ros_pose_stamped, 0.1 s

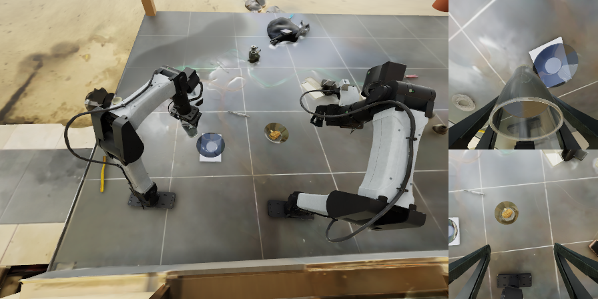R 275 -357 304, 46 0 -89, 2 -100 0, 98. L 324 174 165, 4 -3 -100, -38 -92 1, 71. Camera -95 1 750, 45 1 -89, 7 -100 3
right_pose: {position: {x: 0.2745, y: -0.3566, z: 0.3044}, orientation: {x: 0.972, y: 0.008, z: 0.234, w: 0.000}}
right_gripper: {position: 0.0982}
left_pose: {position: {x: 0.3242, y: 0.1744, z: 0.1650}, orientation: {x: 0.981, y: -0.195, z: 0.022, w: 0.011}}
left_gripper: {position: 0.0713}

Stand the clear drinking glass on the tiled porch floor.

right_pose: {position: {x: 0.2746, y: -0.3566, z: 0.3045}, orientation: {x: 0.972, y: 0.008, z: 0.235, w: 0.000}}
left_pose: {position: {x: 0.3377, y: 0.2284, z: 0.1658}, orientation: {x: 0.992, y: -0.121, z: 0.016, w: 0.005}}
left_gripper: {position: 0.0603}
